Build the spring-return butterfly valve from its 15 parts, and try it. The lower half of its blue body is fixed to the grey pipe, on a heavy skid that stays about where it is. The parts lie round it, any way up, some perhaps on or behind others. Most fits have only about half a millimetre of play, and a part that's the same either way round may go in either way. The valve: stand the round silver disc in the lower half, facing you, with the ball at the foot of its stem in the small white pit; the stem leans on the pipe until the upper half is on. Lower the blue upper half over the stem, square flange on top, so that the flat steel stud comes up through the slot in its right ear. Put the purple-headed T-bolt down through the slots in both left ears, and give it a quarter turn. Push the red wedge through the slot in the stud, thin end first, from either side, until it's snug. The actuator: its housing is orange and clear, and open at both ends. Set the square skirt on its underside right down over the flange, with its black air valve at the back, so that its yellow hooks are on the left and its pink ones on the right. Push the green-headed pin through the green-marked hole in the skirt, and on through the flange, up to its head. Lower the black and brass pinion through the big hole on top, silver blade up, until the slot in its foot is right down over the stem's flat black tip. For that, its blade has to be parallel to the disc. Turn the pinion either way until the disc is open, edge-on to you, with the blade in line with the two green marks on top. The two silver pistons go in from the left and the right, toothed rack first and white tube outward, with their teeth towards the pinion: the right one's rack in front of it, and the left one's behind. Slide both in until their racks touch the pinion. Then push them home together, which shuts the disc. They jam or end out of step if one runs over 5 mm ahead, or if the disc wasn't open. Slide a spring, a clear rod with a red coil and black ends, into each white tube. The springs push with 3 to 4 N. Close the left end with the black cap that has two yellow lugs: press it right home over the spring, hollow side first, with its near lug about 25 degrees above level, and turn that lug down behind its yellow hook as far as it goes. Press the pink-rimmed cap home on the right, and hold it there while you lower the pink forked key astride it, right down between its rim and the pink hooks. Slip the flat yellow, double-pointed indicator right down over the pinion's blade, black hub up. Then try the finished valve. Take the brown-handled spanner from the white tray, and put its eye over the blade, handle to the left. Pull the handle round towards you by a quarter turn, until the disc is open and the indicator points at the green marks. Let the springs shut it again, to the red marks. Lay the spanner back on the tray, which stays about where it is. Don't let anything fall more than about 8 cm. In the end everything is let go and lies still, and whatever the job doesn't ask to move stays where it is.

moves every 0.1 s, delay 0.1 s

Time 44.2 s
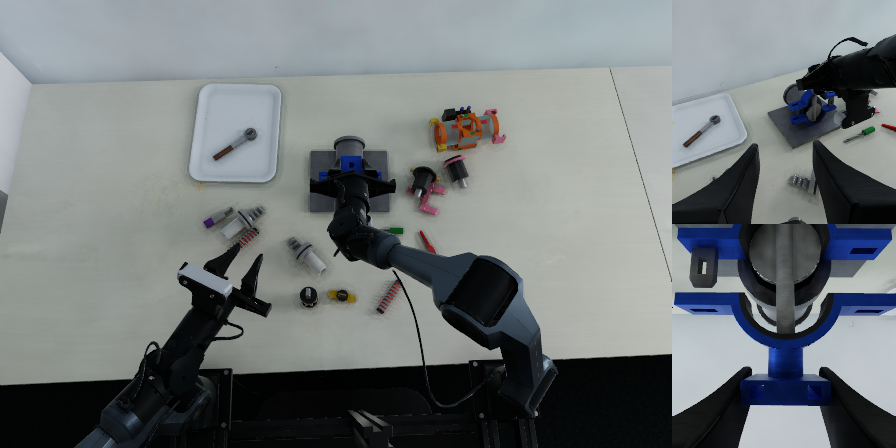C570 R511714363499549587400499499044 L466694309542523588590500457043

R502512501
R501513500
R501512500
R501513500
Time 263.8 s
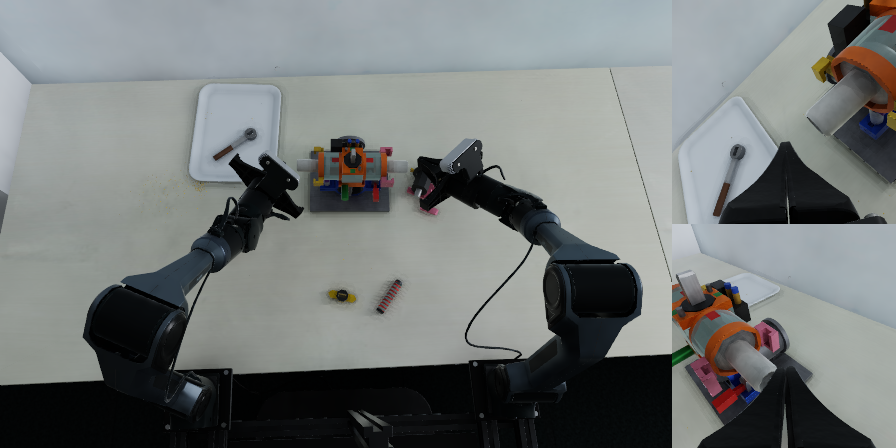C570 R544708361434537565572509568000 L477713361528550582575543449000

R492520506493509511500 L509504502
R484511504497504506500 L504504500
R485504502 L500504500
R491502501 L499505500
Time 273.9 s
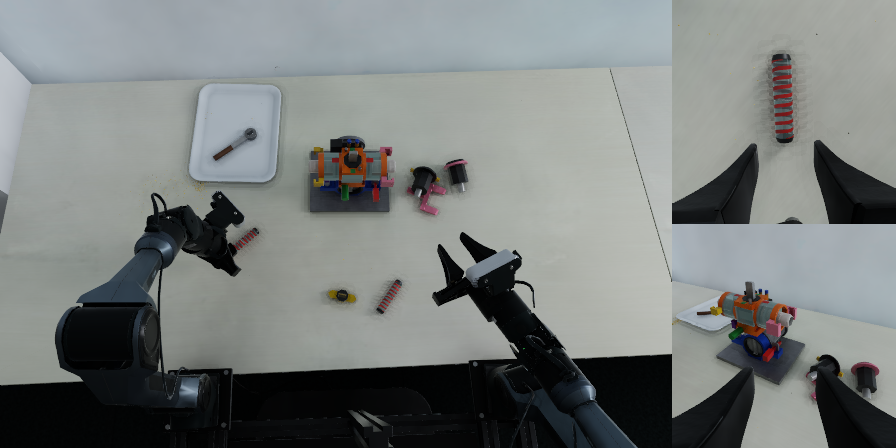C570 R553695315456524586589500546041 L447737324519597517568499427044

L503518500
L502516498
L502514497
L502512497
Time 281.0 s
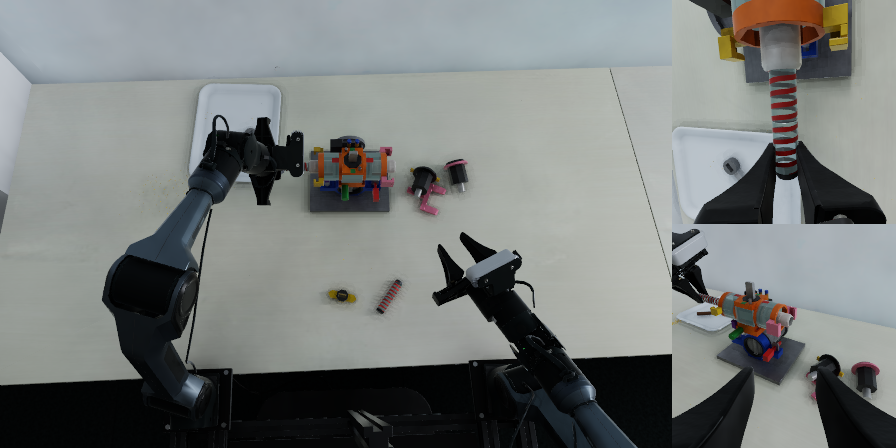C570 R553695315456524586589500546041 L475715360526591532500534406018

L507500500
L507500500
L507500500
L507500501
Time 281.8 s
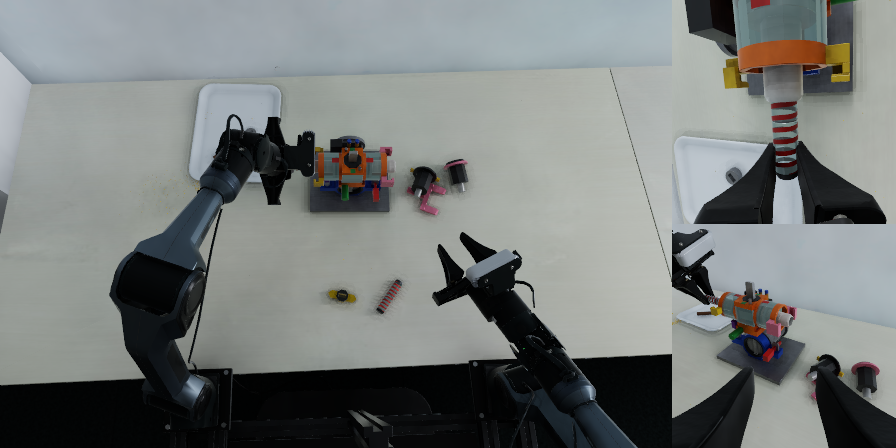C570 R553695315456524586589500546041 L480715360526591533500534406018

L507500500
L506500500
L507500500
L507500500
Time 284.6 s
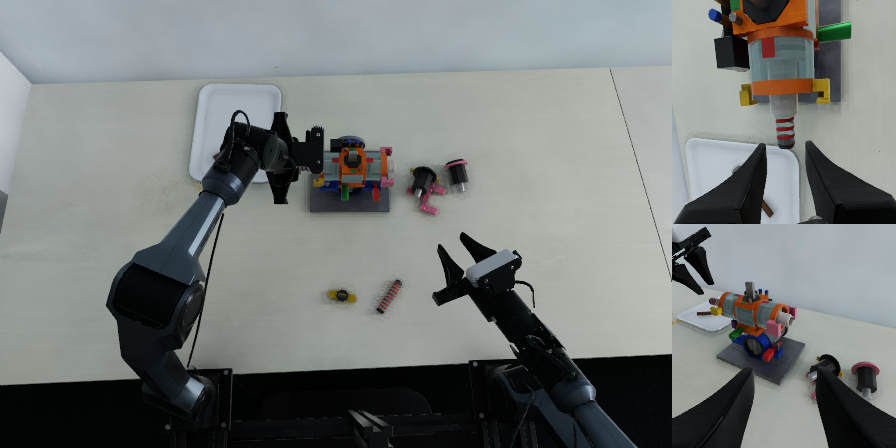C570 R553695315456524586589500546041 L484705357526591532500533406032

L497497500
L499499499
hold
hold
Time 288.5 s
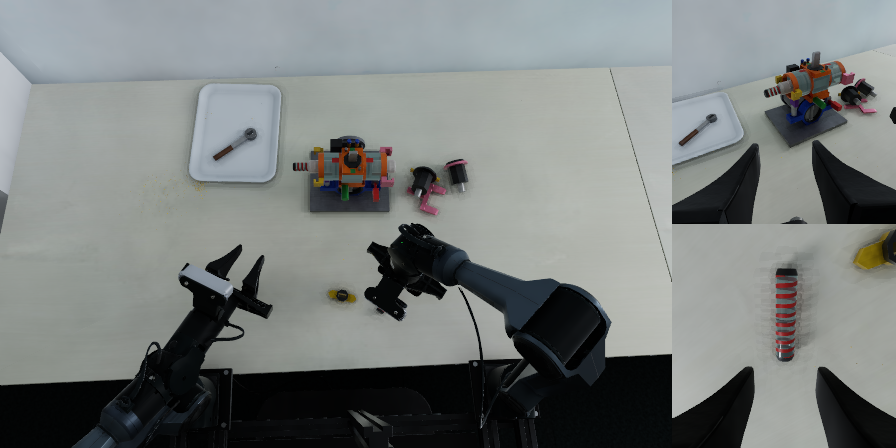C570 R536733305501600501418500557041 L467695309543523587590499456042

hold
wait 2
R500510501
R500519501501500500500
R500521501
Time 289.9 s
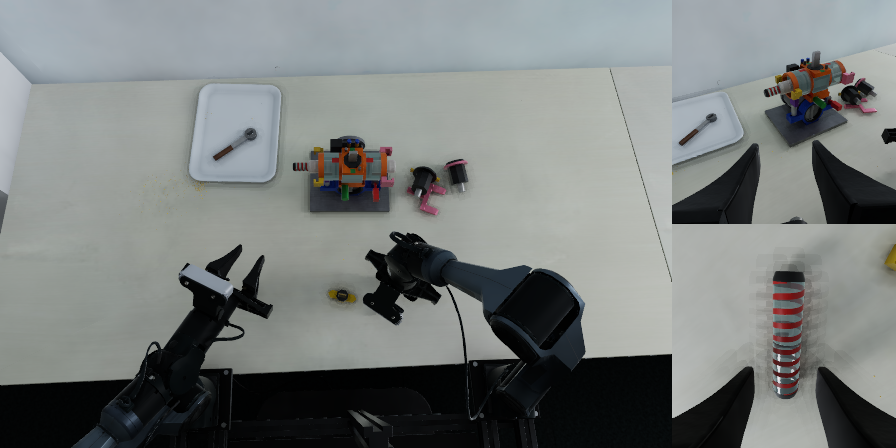C570 R536745305501600501418500557041 L467695309543523587590499456042

R500507501
R501504501
hold
hold
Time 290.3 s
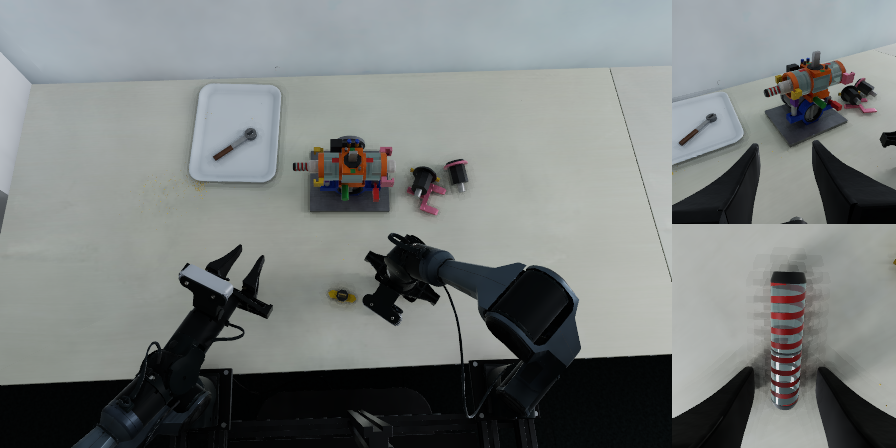C570 R536747305501600501417500556041 L467695309543523587590499456042

hold
R501500501501500499460
R501500501501500499460
R501500501501500500474
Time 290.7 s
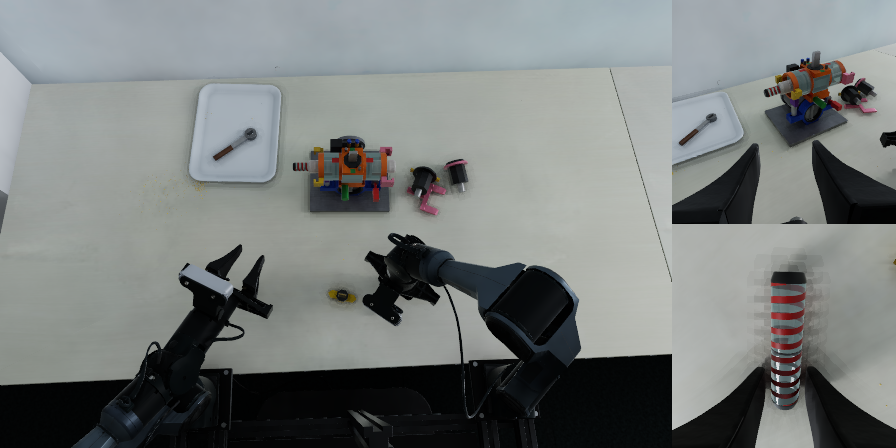C570 R536747305501600501418500557022 L467695309543523587590499456042

R501500501500500500484
R501500501500500500484
R500500500500500500484
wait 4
R501489500
R502478500
R506471516506507500490
R511468532512514500490
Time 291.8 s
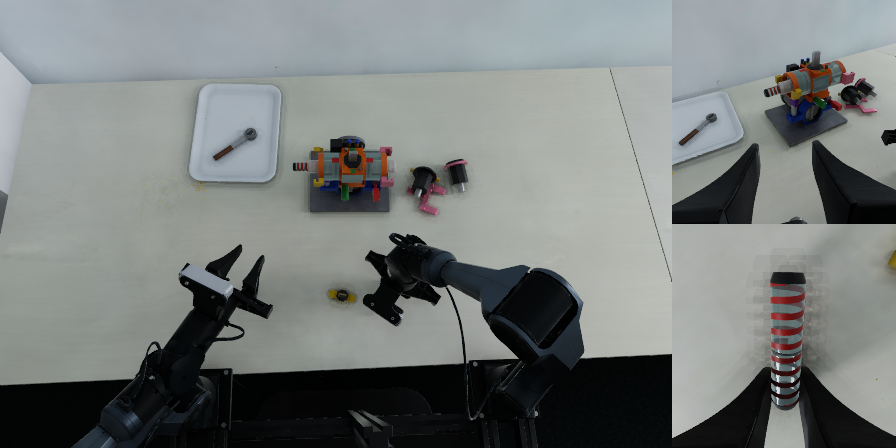C570 R537744305501600502418500557017 L467695309543523587590499456042

R517470555520524502490
R522471568525529503490
R525469576529532507490
R525465579532533510490
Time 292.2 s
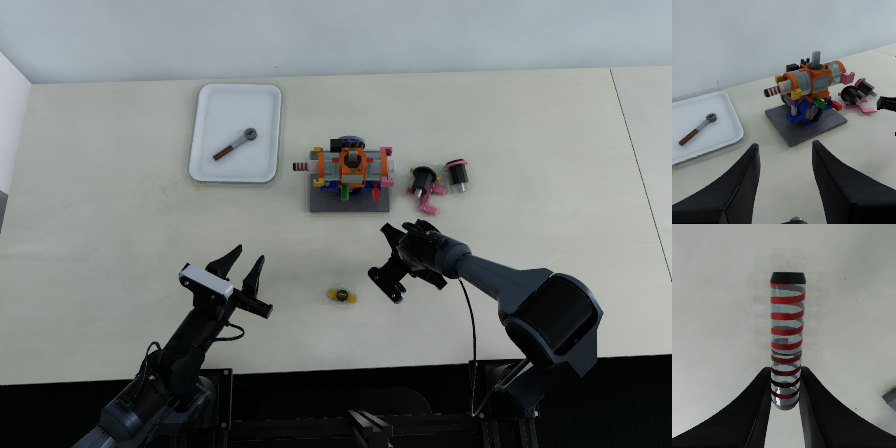C570 R543738320503598520434487574017 L467695309543523587590499456042

R526459578532532514490
R526455576532531517490
R526453569531527519490
R525452563529525520490
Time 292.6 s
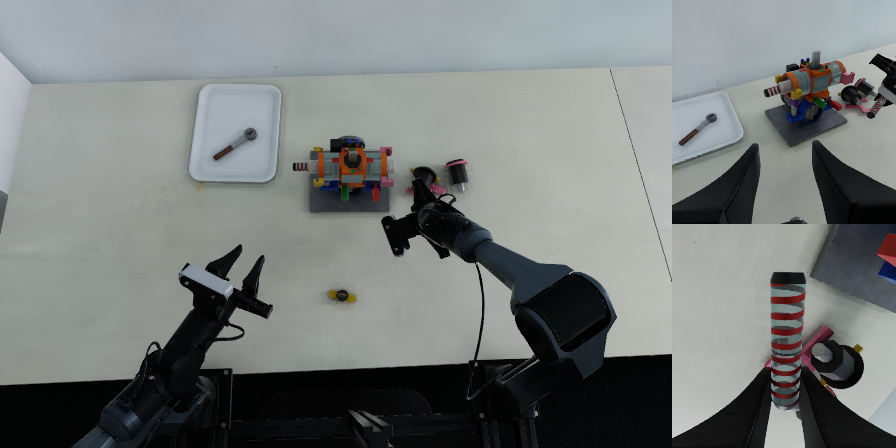C570 R551729343504587549467455583017 L467695309543523587590499456042

R517455551524519518490
R511459541520515516490
R497469526514508511490
R486478515509504506490
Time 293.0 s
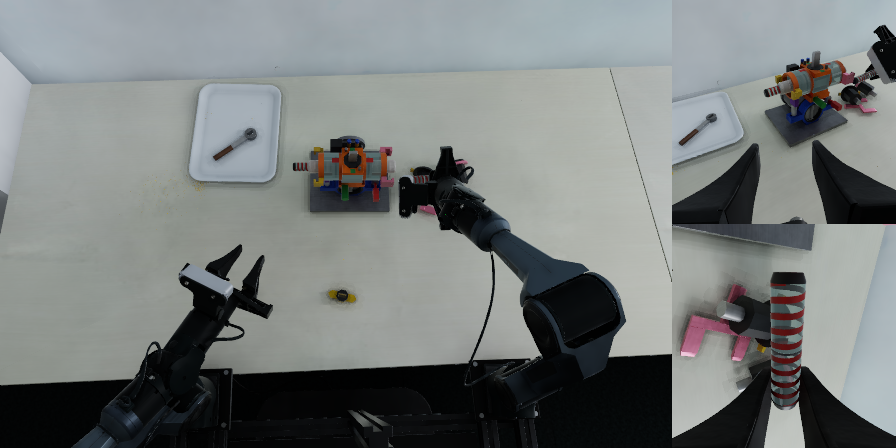C570 R556720358502574567494433574017 L467695309543523587590499456042

R487483509505501503490
R491487507504501502490
R498490505503501501490
R501491505502502501490
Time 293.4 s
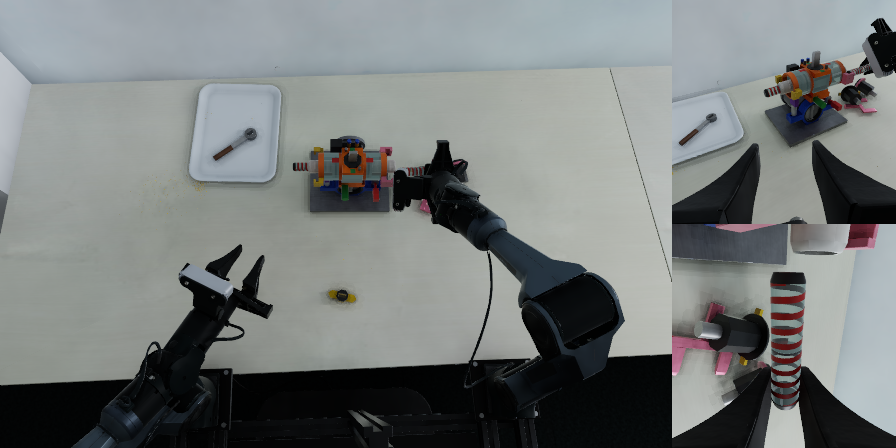C570 R552717360500571570498430571017 L467695309543523587590499456042

R501492505
R501492505
R501493504
R501495502
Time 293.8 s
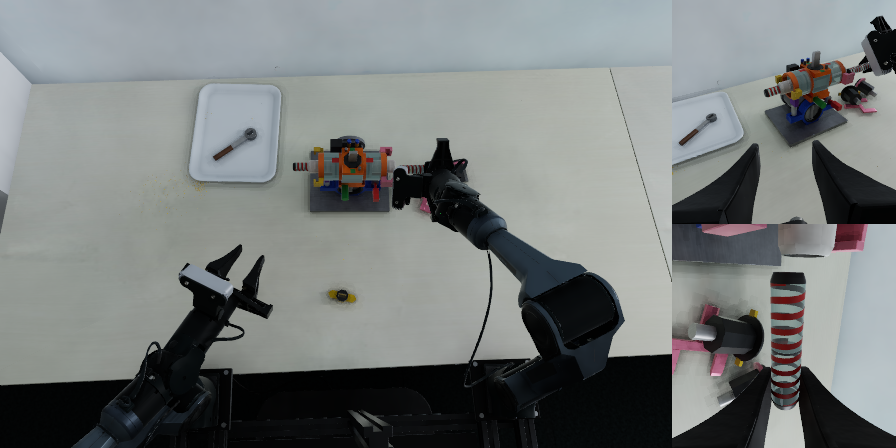C570 R552716361500570571498429570017 L467695309543523587590499456042

R501497501
R501498500
hold
hold
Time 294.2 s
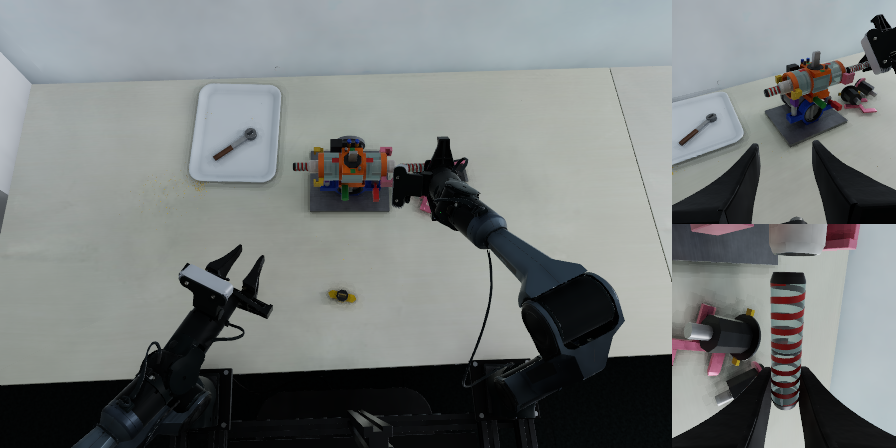C570 R552715361500570571498429570017 L467695309543523587590499456042

R498497501
R496496502501499501490
R495497502
R494499501
R493499500
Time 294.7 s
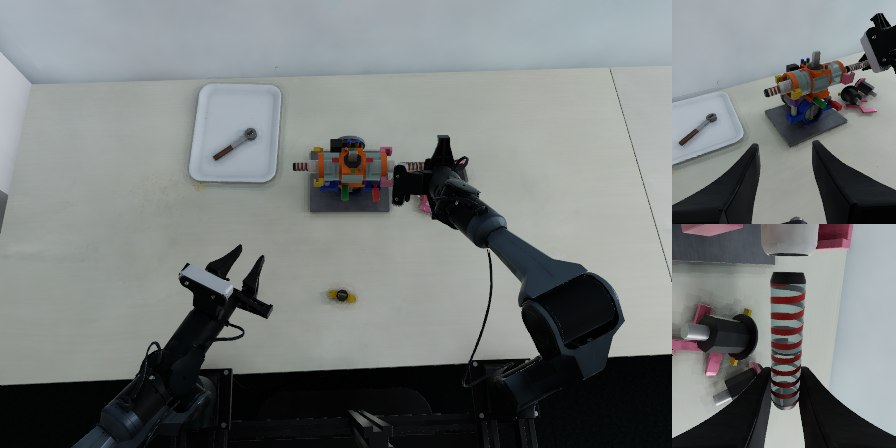C570 R552714362500570571499429570017 L467695309543523587590499456042

R492500500
R494501499
R496501499
R497502499
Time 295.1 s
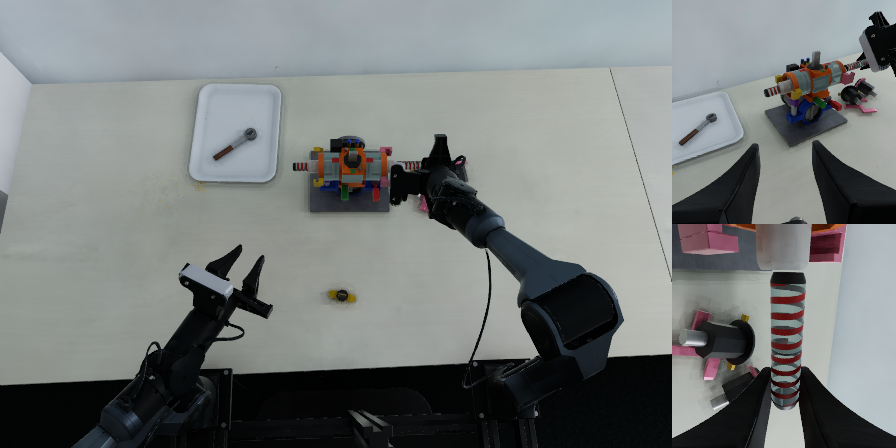C570 R550714362499569572498428569017 L467695309543523587590499456042

R497502499
R497502499
R498502500
R498502500
R498502500
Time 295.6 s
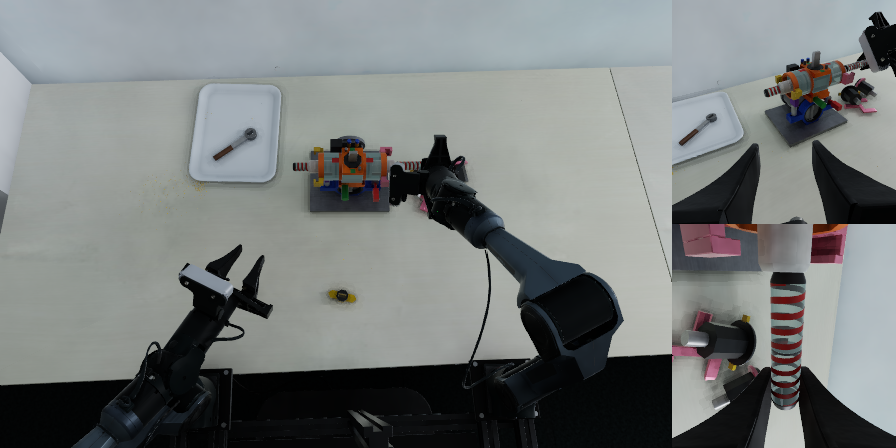C570 R550714362500570572499428570017 L467695309543523587590499456042

R499502500
hold
hold
hold
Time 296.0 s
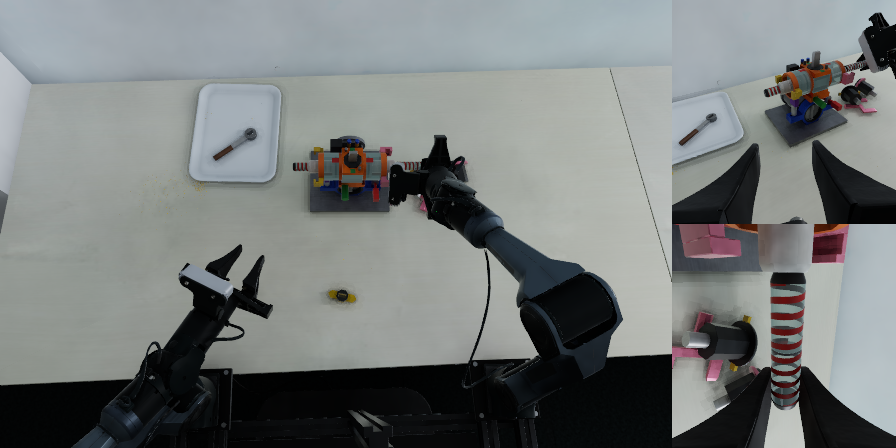C570 R550714362500570572499428570017 L467695309543523587590499456042

hold
R498500500
R497500500
R496499500
R496499501
R495499501
R493499500
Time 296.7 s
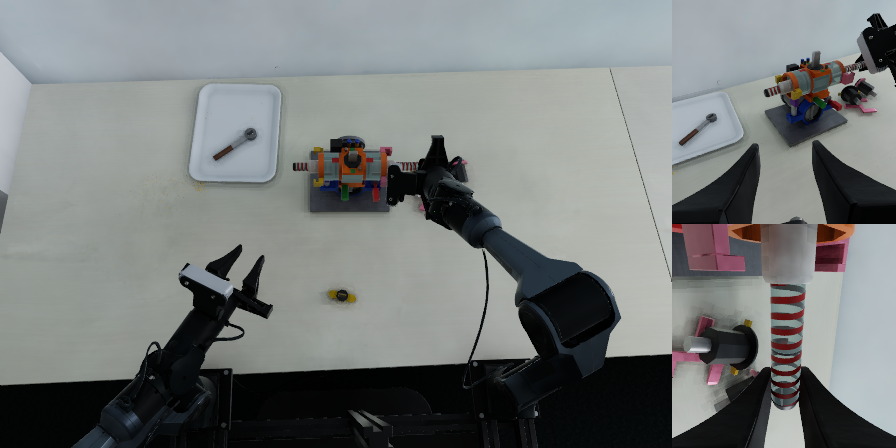C570 R549714362499570572499428570017 L467695309543523587590499456042

R495499500
R495499500
R494499500
R495499501
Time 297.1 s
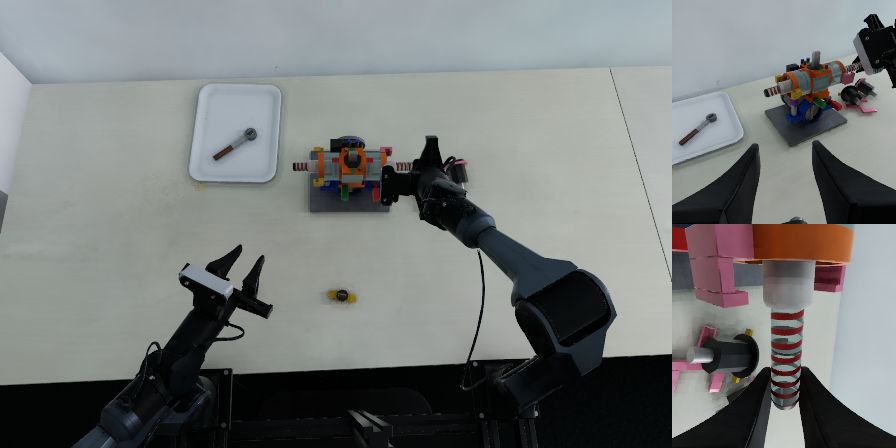C570 R546714361499570571499429570017 L467695309543523587590499456042

R495499501
R494499501
R495499500
R495499500
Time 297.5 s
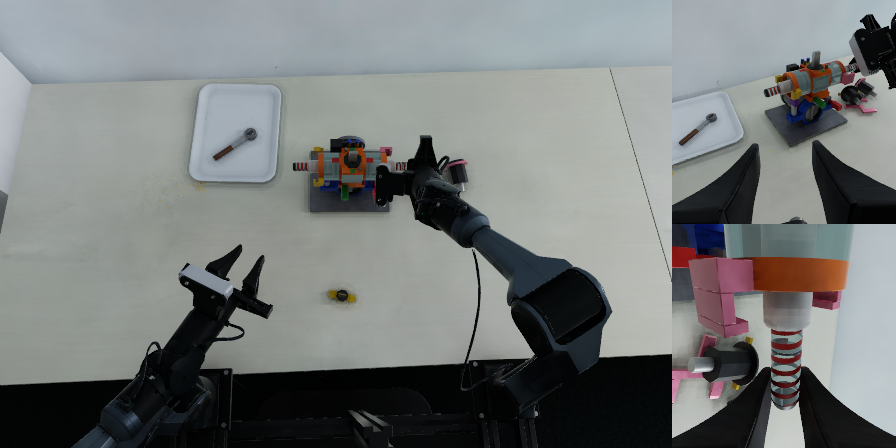C570 R543714362499570572499428570017 L467695309543523587590499456042

R494499500500501500490
R495499500
R495499500
R494498500
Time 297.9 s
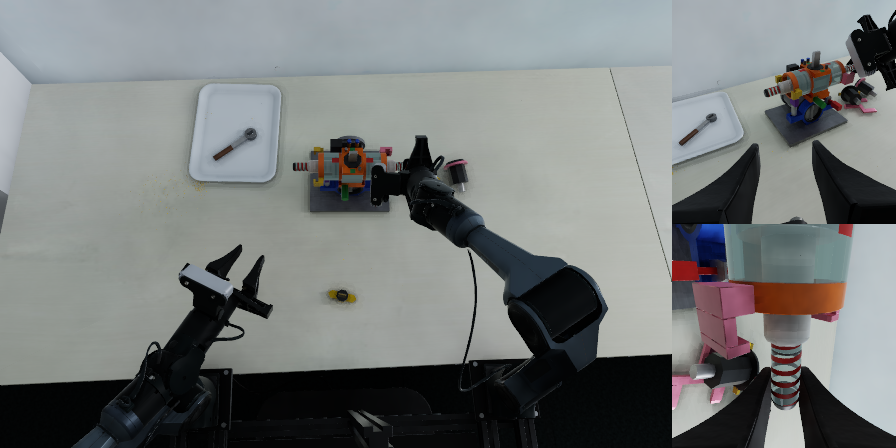C570 R541715362499570571499428570017 L467695309543523587590499456042

R494498500
R495498500
R496499500
R496499500
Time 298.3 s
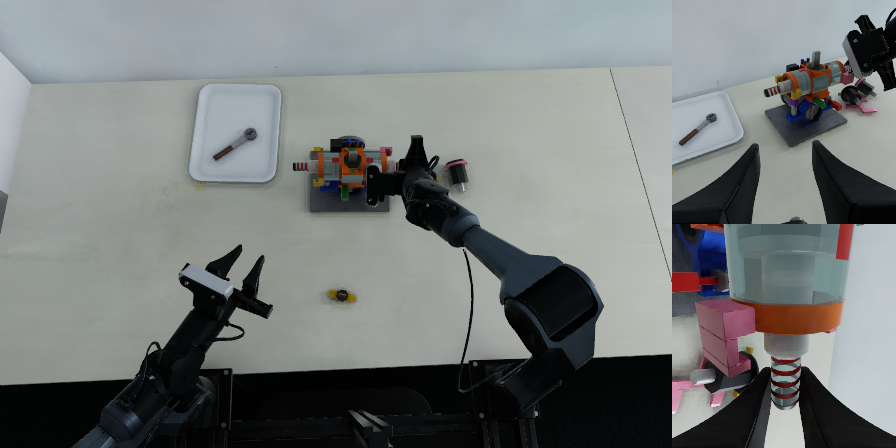C570 R539714362499570572498428570017 L467695309543523587590499456042

R496498500
R498498500
hold
hold
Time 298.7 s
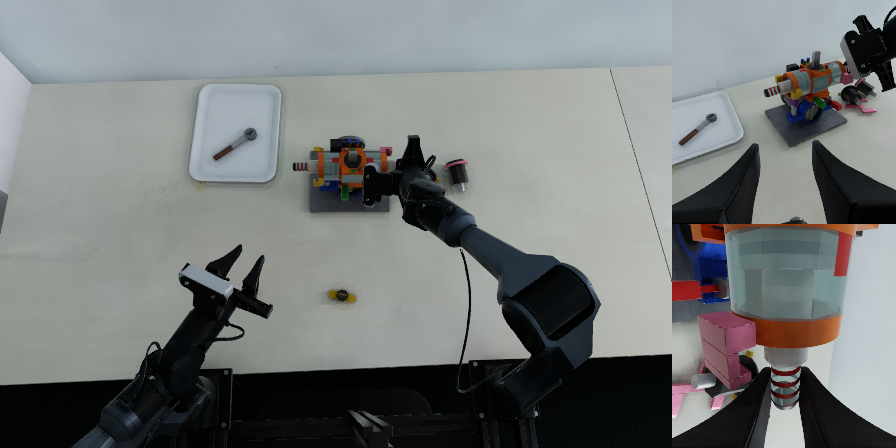C570 R538714362500570572498428570017 L467695309543523587590499456042

hold
R500499500500501500516
R500499500500500500516
R500496497500500500512
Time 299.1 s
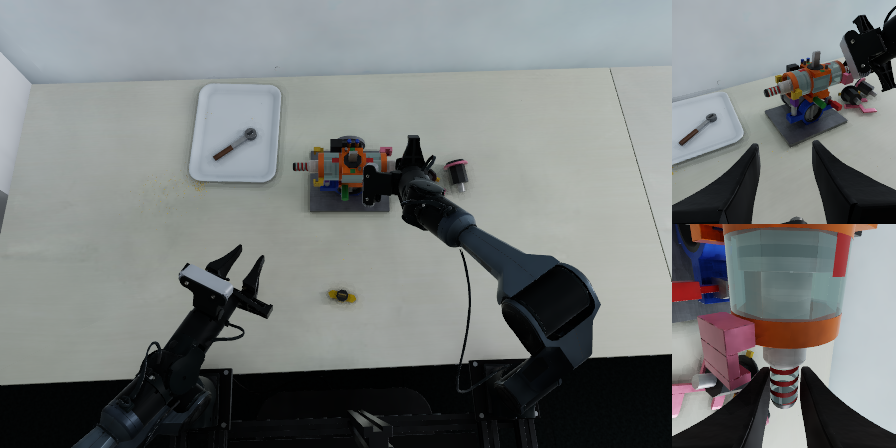C570 R538714362500570572499428570025 L467695309543523587590499456042

R501495492
R501483480
R502473468
R504481473
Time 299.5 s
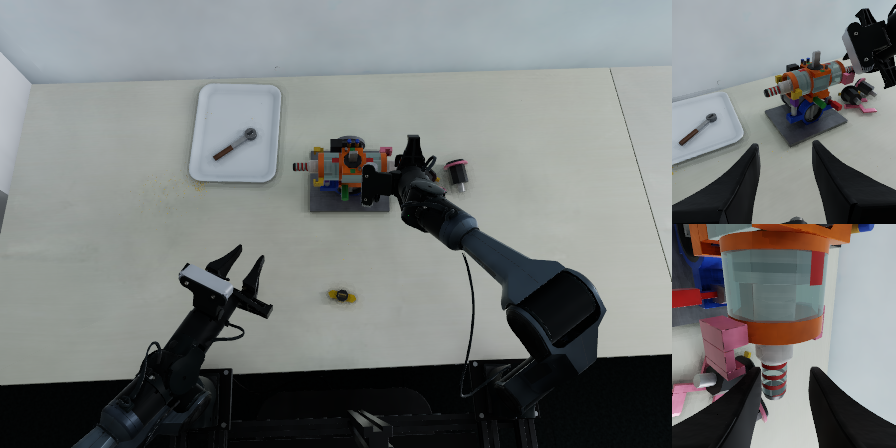C570 R537710359499569572500428569032 L467695309543523587590499456042

R504493484
R505503493499499497500
R505505496499499497500
R505504496
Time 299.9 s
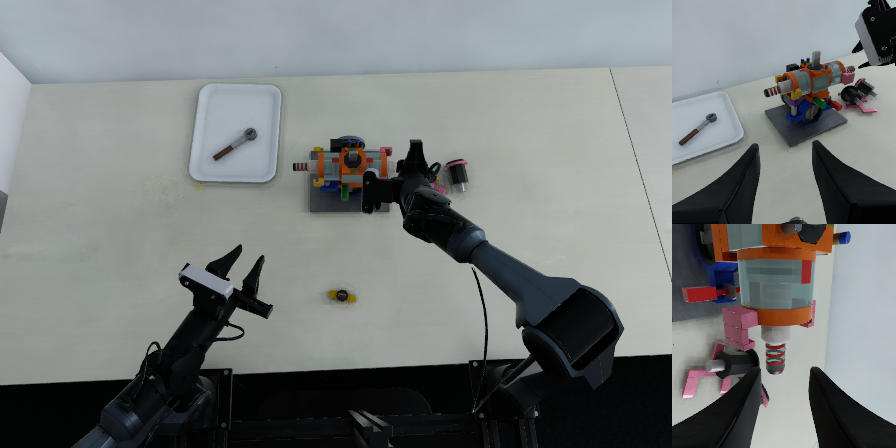C570 R537705354499569572500428569032 L467695309543523587590499456042

R504503497
R503502498
R502501499
hold
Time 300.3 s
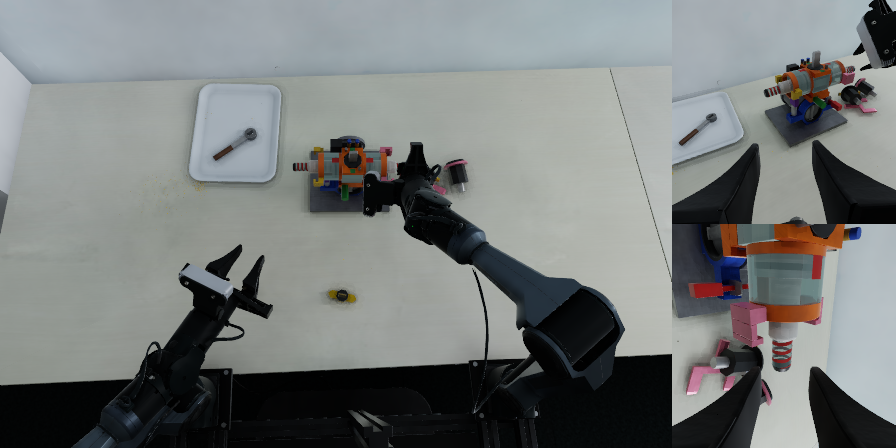C570 R537706353499570572499428570032 L467695309543523587590499456042

hold
hold
hold
R505503495499504505500
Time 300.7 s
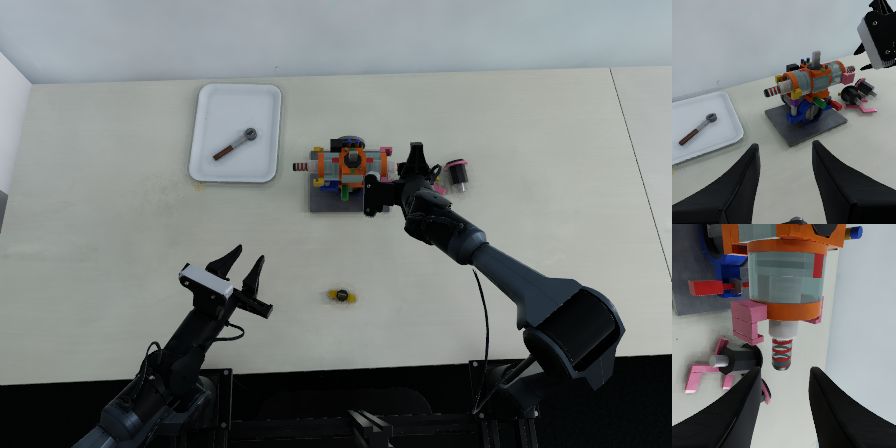C570 R538706353499570572498428569032 L467695309543523587590499456042

R509505490498507510500
R514509482496513518500
R516512477495517524500
R515516474494522531500
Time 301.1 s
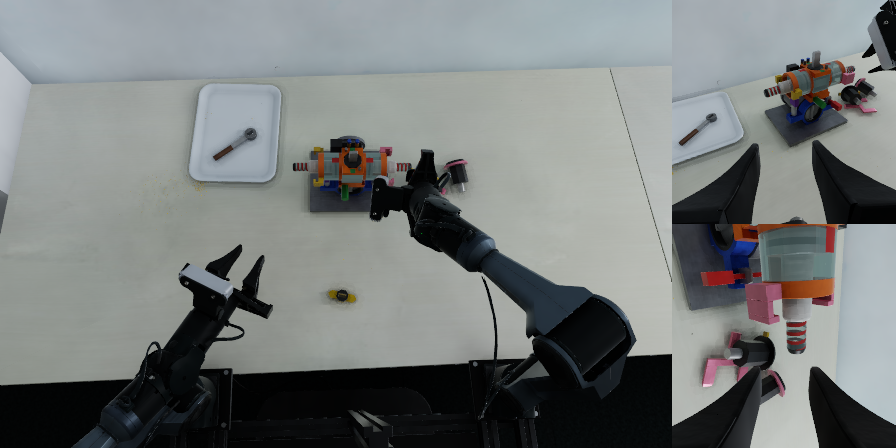C570 R542708349499571570509430571032 L467695309543523587590499456042

R513518473493526535500
R509519479493528537500
R505519484493529538500
R500518493493529538500
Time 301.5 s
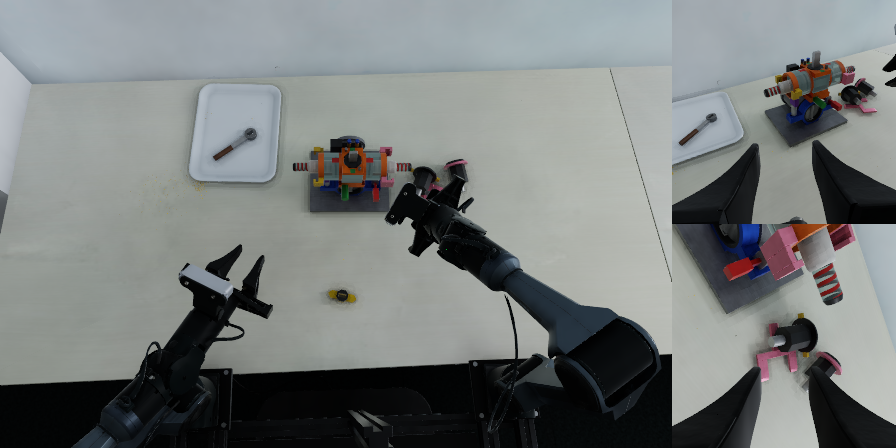C570 R547714340493576565550446568032 L467695309543523587590499456042

R498517498493529538500
R497515503494530538500
R497516506493530537500
R499516507492530537500
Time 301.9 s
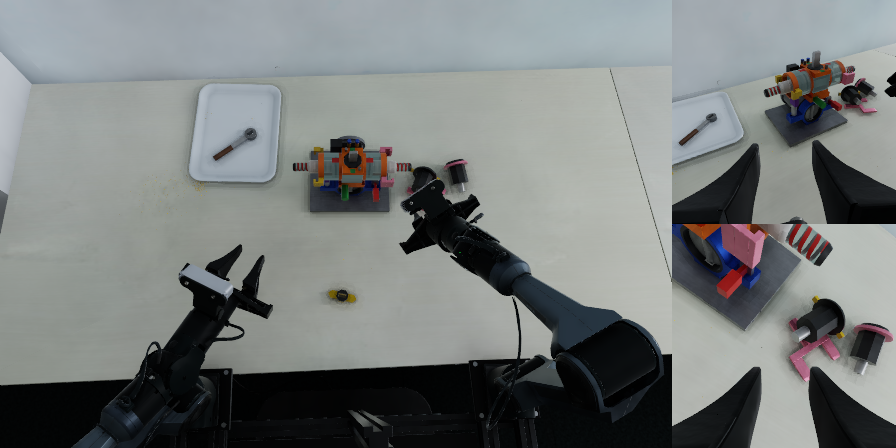C570 R548720338484577562585478549032 L467695309543523587590499456042

R500515508492531536500
R503513509493531536500
R504511510493531536500
R507510511493531536500
